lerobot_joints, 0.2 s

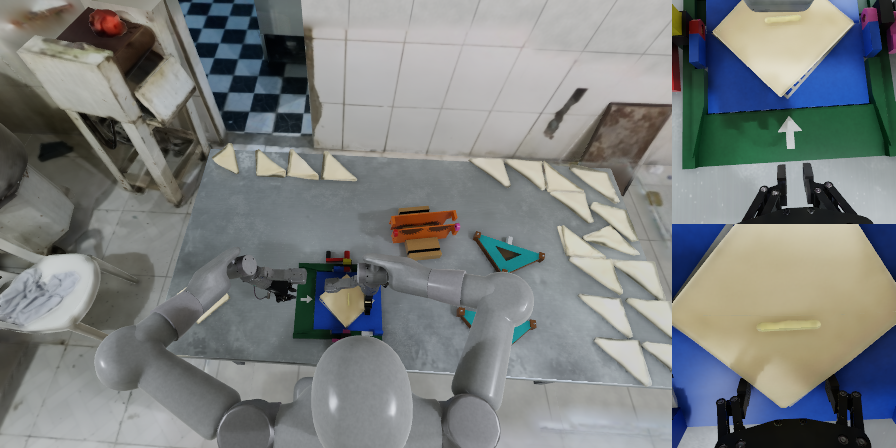R joints 93 26 -112 -96 49 62 38, 380 -66 22, 0 0 -100, 100 -2 0, 71. L joints -106 57 129 -96 -48 10 -52, 391 188 72, -2 -50 -87, -100 4 0, 16. Camera 14 45 1227, 49 -1 -87, -1 -100 0
{"right_j1.pos": 93.2, "right_j2.pos": 25.6, "right_j3.pos": -112.4, "right_j4.pos": -96.2, "right_j5.pos": 49.2, "right_j6.pos": 61.8, "right_j7.pos": 38.3, "right_grip.pos": 100, "left_j1.pos": -106.0, "left_j2.pos": 57.4, "left_j3.pos": 128.7, "left_j4.pos": -96.0, "left_j5.pos": -48.0, "left_j6.pos": 9.8, "left_j7.pos": -51.5, "left_grip.pos": 22}

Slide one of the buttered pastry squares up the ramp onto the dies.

{"right_j1.pos": 93.7, "right_j2.pos": 26.7, "right_j3.pos": -113.1, "right_j4.pos": -96.9, "right_j5.pos": 48.9, "right_j6.pos": 61.1, "right_j7.pos": 38.5, "right_grip.pos": 100, "left_j1.pos": -106.0, "left_j2.pos": 57.4, "left_j3.pos": 128.7, "left_j4.pos": -96.0, "left_j5.pos": -48.0, "left_j6.pos": 9.8, "left_j7.pos": -51.5, "left_grip.pos": 22}
